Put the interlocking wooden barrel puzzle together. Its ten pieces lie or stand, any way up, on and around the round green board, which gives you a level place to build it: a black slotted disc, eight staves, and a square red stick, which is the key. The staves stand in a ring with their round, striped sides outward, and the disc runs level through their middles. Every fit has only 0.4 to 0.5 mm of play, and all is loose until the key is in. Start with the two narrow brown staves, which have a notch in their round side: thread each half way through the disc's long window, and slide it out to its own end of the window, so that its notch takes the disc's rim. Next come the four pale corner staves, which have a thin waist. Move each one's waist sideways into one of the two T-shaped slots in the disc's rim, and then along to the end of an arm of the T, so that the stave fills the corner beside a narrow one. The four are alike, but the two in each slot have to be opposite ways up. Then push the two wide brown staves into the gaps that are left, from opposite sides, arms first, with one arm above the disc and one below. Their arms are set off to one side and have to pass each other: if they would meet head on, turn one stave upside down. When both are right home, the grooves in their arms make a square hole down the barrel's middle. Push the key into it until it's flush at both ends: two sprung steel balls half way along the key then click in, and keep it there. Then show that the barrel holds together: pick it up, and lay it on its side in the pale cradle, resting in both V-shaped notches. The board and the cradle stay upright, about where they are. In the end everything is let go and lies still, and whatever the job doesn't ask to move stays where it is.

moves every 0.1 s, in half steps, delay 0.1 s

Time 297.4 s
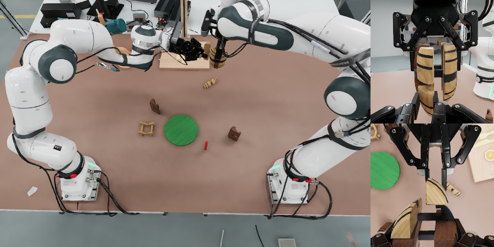C563 R532688436493600502526500597083e608610338 L522692442596515475475499403024e382632380

L514500494
L516500494
L516500496
L514500498500498498490
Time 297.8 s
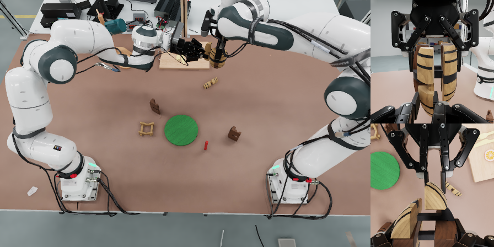C563 R532688436493600502526500597083e608610338 L523692441596516475475499403024e383632380

L510500502
L508500502
L506500502
L506502502
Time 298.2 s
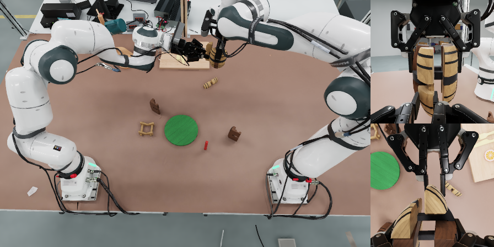C563 R532688436493600502526500597083e608610338 L524692440596515476476499403024e383632380

L506502502
L506502502
L506500502
L504500502
L504500502
L504500504
